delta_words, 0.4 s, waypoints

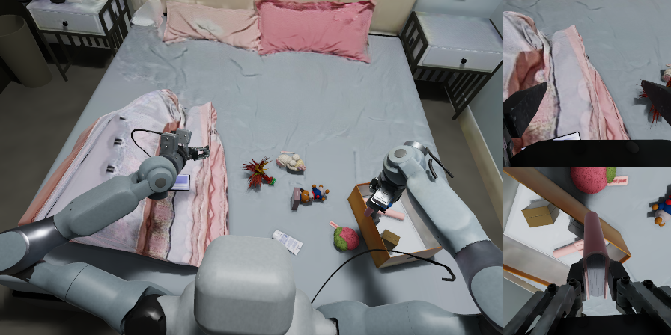R 438 896 491, 17 96 21, -78 0 63, 22. L -179 829 664, 15 57 81, 98 1 -19, 101. Camera 1115, 2 83 56, 100 -2 0

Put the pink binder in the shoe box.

R right 93 down 9 near 5 cw 15 close 22
